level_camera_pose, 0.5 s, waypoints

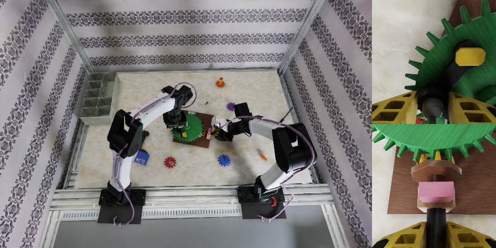R 138 905 464, -69 71 14, 21 2 98, 15. L -60 868 487, -3 100 2, 99 2 17, 26. Camera 957, -1 87 50, 100 1 0
R534726366431571514521502598015 L485717372497600502599502517026

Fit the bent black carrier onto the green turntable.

R534726366431571514521501598005 L486717372499600502598501520014
